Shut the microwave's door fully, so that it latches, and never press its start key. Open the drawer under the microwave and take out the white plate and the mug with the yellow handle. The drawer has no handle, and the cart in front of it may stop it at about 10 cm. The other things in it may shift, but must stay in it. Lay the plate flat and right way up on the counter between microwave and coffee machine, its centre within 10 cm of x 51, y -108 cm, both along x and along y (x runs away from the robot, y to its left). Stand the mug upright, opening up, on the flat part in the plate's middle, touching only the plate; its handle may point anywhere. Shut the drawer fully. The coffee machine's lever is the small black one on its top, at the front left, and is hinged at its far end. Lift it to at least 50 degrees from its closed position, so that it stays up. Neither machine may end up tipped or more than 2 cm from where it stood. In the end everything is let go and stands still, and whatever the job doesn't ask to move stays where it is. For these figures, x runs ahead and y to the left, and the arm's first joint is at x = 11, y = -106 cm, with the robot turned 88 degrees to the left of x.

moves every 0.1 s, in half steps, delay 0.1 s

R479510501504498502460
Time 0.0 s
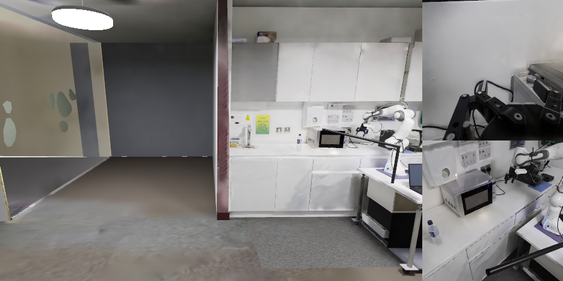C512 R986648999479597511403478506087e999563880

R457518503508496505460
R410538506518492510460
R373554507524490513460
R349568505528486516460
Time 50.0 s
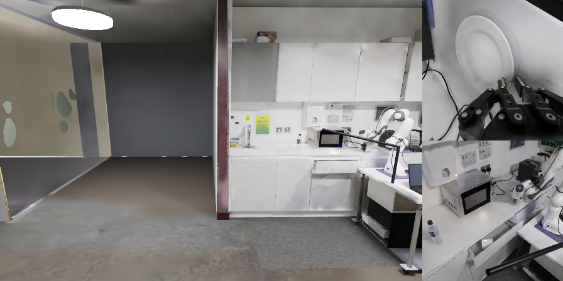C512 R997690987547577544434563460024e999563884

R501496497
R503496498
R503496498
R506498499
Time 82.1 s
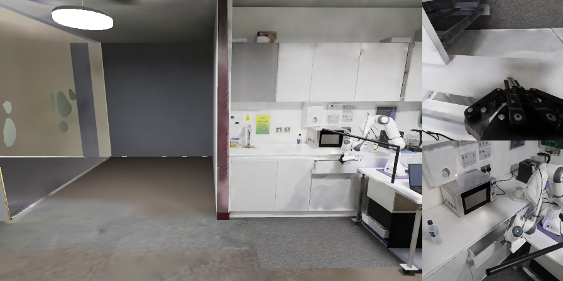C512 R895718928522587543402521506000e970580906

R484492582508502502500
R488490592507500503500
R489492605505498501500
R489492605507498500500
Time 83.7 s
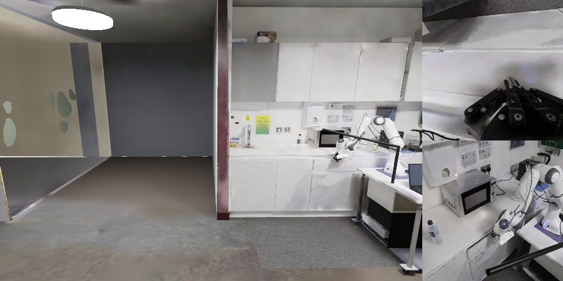C512 R894719954522587544403520510000e969584915

R489496540505496501500
R487496533507496500500
R487496529507494500500
R488496523504494500500
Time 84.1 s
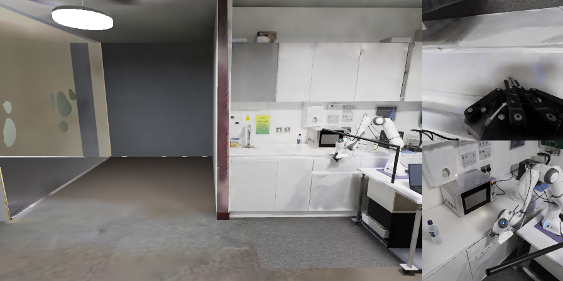C512 R894719956522587544402520510000e969584916

R487496522504496500500
R489496521505496501500
R489496521505496501500
R491496520
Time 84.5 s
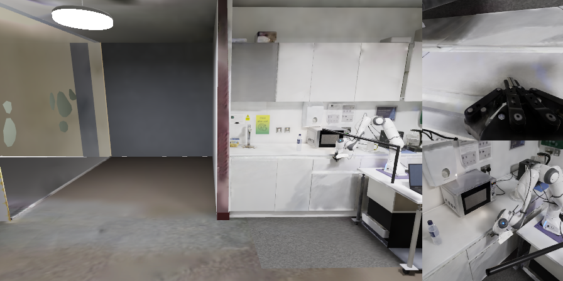C512 R894719957522587545402520509000e969584916

R490496515
R494496513
R494496513
R494496513
R494496513
R494496513
R494496513
R494496513
R494496513
R494496513
R494496513
R493480497
R494462483
R496432458
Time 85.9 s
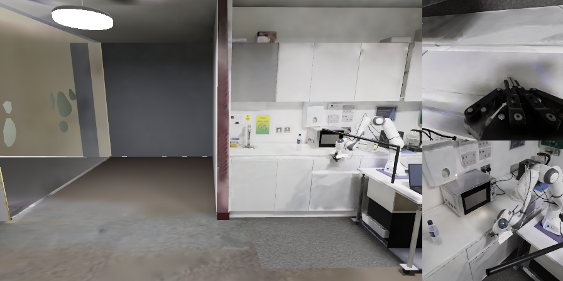C512 R893719957521586546402520508000e969584915

R503406432
R525370426494498501500
R546346425486498504500
R578330455479496508540
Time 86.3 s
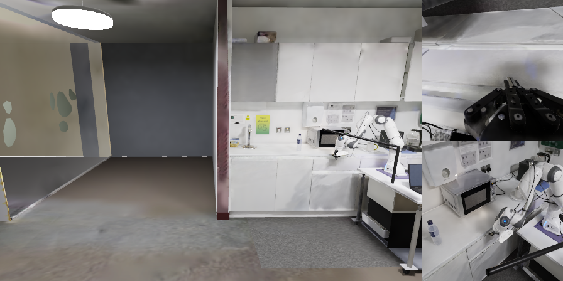C512 R889708952518587545402516506000e974579912

R606324485475494513540
R633344522477494512540
R648368543479496512540
R655392555481496511540
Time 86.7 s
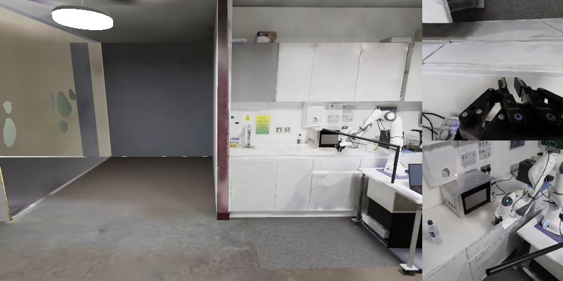C512 R896686953512592536401512503022e991569905

R653410559483498510540
R650416559483498510540
R645420554485498509537
R648422548487496510528
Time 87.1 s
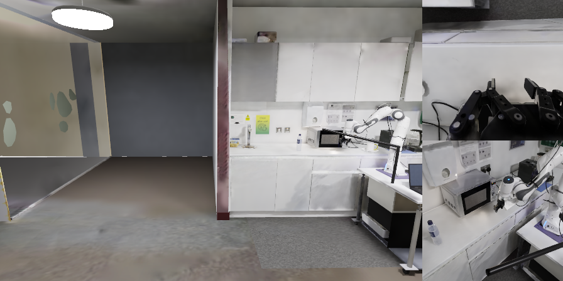C512 R918667969507596529400507501064e999563895

R653426540488498507518
R665432529490498506509
R670436518491500505500
R675442506496500505500e600524399
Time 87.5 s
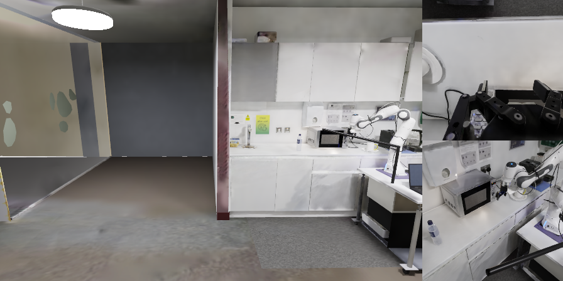C512 R940655983503596526400503499087e999562888

R678448497500500504500e597532390
R683456485504500502500
R687464477507500503500
R692470473510500501500
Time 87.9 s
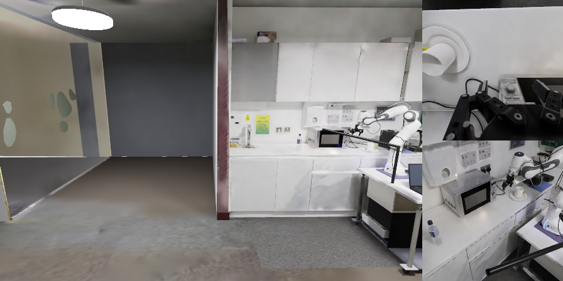C512 R966645990501596529400502500087e999566876

R692474470512500500500
R690476469514500501500
R686478471514500501500
R684478472514500501500e534584379
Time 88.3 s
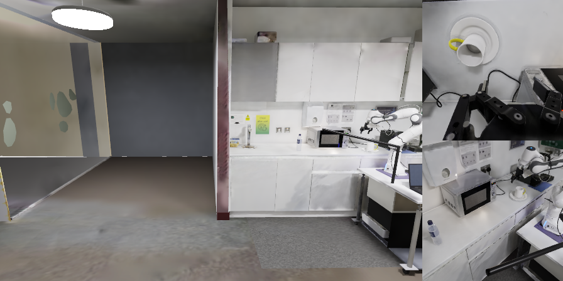C512 R995638992502593536400502501087e999574860

R681480474514498501500e520580390
R676480477514498501500
R672480482514498501500
R668480487515498502500
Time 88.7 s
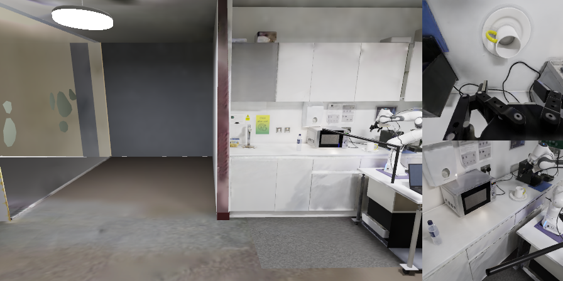C512 R999632992503590544400502503087e999583847

R663478495517498501500
R663474502517498501500
R663470506517498501500
R663468511517498501500e509510495
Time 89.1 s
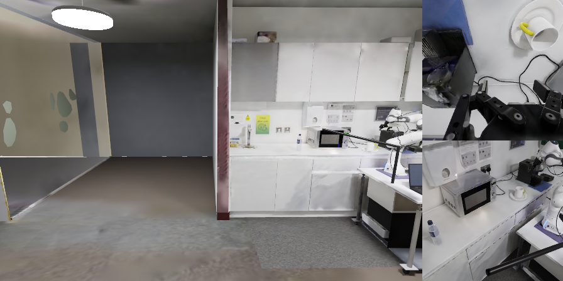C512 R999627992504585552400502504087e999589840

R663468514517498501500e515502505
R654470514514498501500
R644474518513500499500
R616480521510498501500
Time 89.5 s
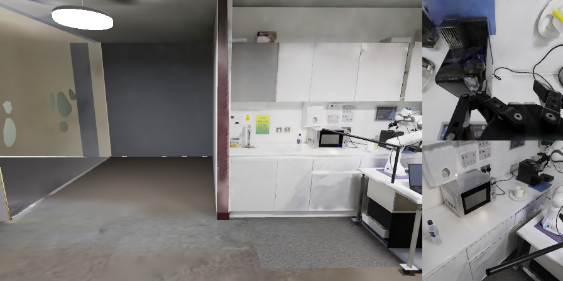C512 R999621992504580560400501505087e999592838

R587484524507498500500
R542492526
R508498525
R488504523
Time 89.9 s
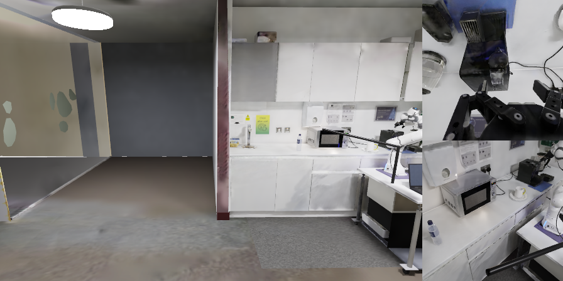C512 R999618992505577564400501506087e999592840

R482508520
R483508515
R491506508
R495502503
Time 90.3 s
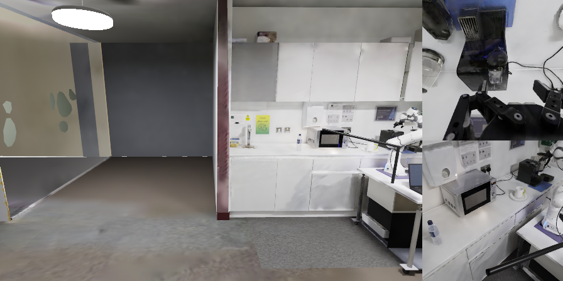C512 R999619995504577563400502504087e999591842

hold
hold
hold
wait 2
R496498498
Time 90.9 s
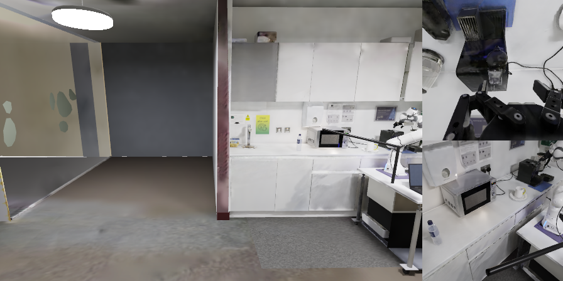C512 R999619995504578563400502504087e999590843

R496498498
R496498498
hold
hold
hold
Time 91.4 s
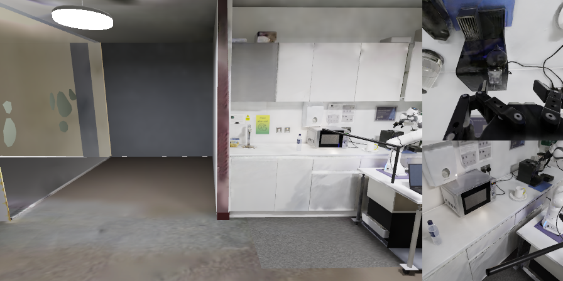C512 R999619995504577563400501504087e999591842

hold
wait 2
R511516514512496500478
R526528527521494499478
R540546546532490499481
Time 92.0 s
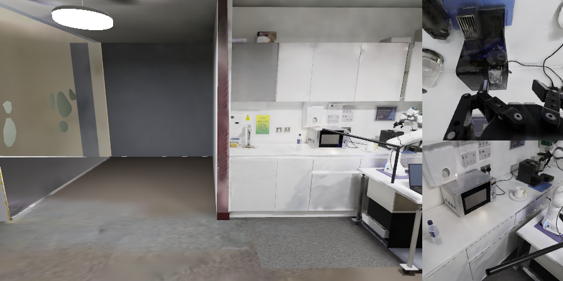C512 R999619996503576565400500505079e999591842

R546558556540486497492
R534556559533488496500
R518548557524490497500
R505534551514492496500
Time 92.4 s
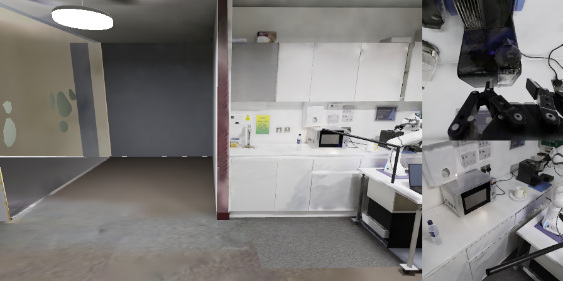C512 R999627999500564576400499501065e999595844

R502526546508494493500
R504516530504496491500
R510510517501498490500
R514504508499500491500
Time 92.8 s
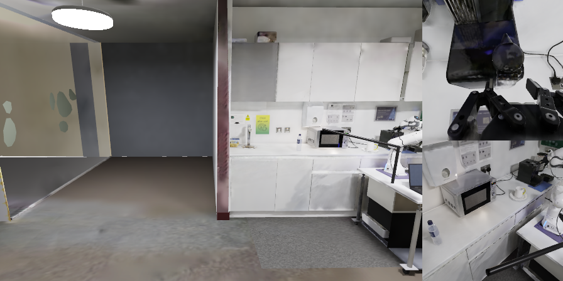C512 R999631999496561580400497498066e999597847

R518502503499502491500
R518502503498502489460
R518502503498502489460
R515504502498502492460
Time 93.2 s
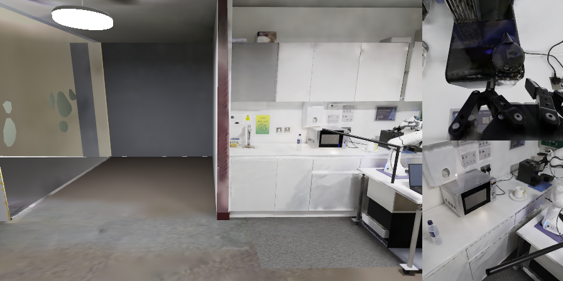C512 R999631999497560580400498498057e999597848

R513504502499500494460
R505504501498500497460
R503504501499500498461
R503504501499500498461
